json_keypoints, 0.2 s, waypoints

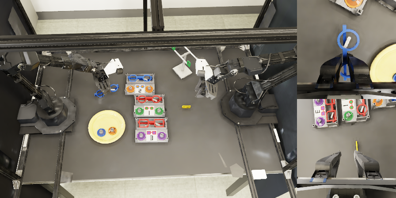R -8 -211 190, 0 54 -84, 99 -12 -8, 29. L 113 211 66, 7 -17 -98, -92 -39 0, 7. Camera -628 38 1175, 52 -3 -86, -5 -100 0
{"right": {"points": [-7.8, -274.9, 291.6, -32.0, -207.5, 192.3, 16.8, -213.6, 188.4]}, "left": {"points": [103.8, 231.2, 184.3, 100.2, 205.5, 66.4, 125.2, 216.1, 66.4]}}

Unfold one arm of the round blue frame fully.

{"right": {"points": [-11.9, -273.9, 287.5, -36.4, -190.1, 201.4, 11.9, -199.7, 192.8]}, "left": {"points": [92.9, 234.4, 215.4, 95.7, 201.3, 99.6, 114.7, 207.5, 100.0]}}
